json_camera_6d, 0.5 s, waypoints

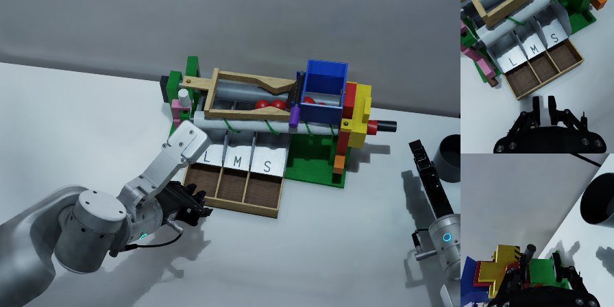R 298 6 1061, -11 -72 68, 38 60 70, 33. L -55 61 1016, 43 -13 89, 78 54 -30, 11. Camera 1043, 0 -49 -87
{"right": {"position": [0.298, 0.006, 1.061], "rotation": [0.918, -0.340, -0.207, 0.381, 0.600, 0.703], "gripper": 0.033}, "left": {"position": [-0.055, 0.061, 1.016], "rotation": [0.445, -0.831, -0.334, 0.785, 0.542, -0.301], "gripper": 0.011}}

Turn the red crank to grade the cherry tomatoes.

{"right": {"position": [0.266, -0.005, 1.068], "rotation": [0.985, -0.158, 0.068, 0.048, 0.633, 0.772], "gripper": 0.032}, "left": {"position": [-0.055, 0.061, 1.016], "rotation": [0.445, -0.831, -0.334, 0.785, 0.542, -0.301], "gripper": 0.011}}
